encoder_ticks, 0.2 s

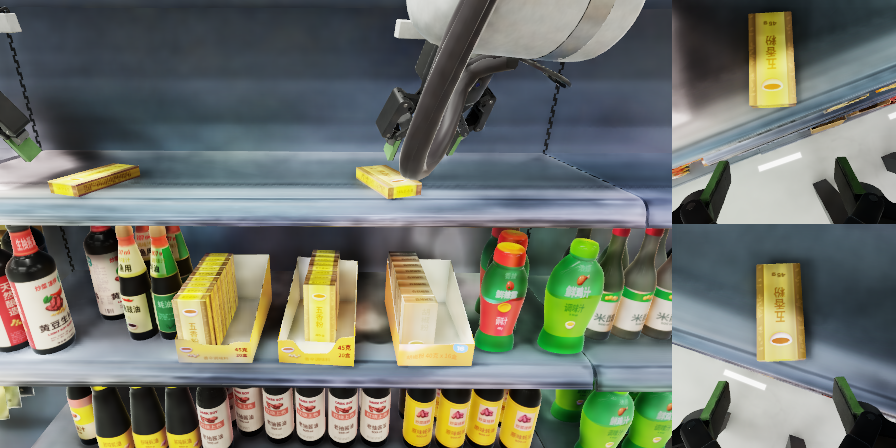R joints -12 -26 39 -135 21 147 -5, 507 -87 397, 52 20 -83, 35 -94 0, 86. L joints -20 -41 35 -141 10 133 30, 463 474 402, 49 -14 -86, -32 -95 -2, 86. Camera -74 27 520, 93 1 -37, 1 -100 0
1910,1755,2486,515,2290,3721,1993,86,1825,1581,2451,441,2166,3562,2384,86

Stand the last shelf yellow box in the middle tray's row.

1905,1767,2493,518,2289,3734,1993,85,1824,1564,2452,450,2153,3551,2382,86
